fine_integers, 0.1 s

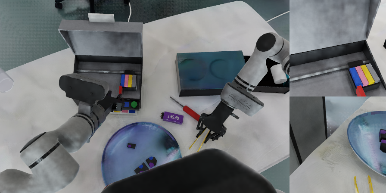R 205 -225 44, -35 59 -73, 85 53 1, 23. L 390 5 136, 57 -42 -71, -60 -80 -1, 28. Camera 101 10 725, 40 -14 -91, -34 -94 0
20502,-22471,4357,-11810,-21427,-4836,2331,39000,525,13594,25687,-8543,10604,2830

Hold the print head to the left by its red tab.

20225,-22419,3859,-11790,-21389,-4802,2142,38874,354,13690,25615,-8555,10580,2796
